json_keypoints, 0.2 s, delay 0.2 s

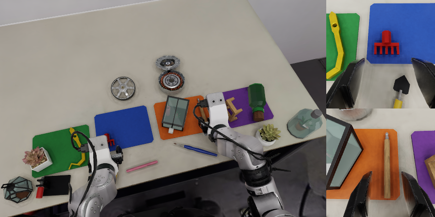R 369 -145 43, 77 0 -64, 0 -100 0, 41. L 323 178 44, 75 2 -66, 3 -100 0, 61. Camera 68 60 712, 47 -10 -88, -20 -98 0
{"right": {"points": [277.0, -145.6, 119.9, 368.8, -114.7, 42.8, 368.8, -175.6, 42.5]}, "left": {"points": [232.6, 175.1, 122.6, 324.3, 137.2, 43.9, 321.9, 217.9, 43.7]}}

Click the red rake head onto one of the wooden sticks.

{"right": {"points": [308.3, -147.1, 91.3, 400.3, -125.0, 13.9, 399.9, -171.4, 14.1]}, "left": {"points": [263.0, 175.3, 92.0, 354.4, 137.3, 13.3, 352.7, 217.2, 13.3]}}
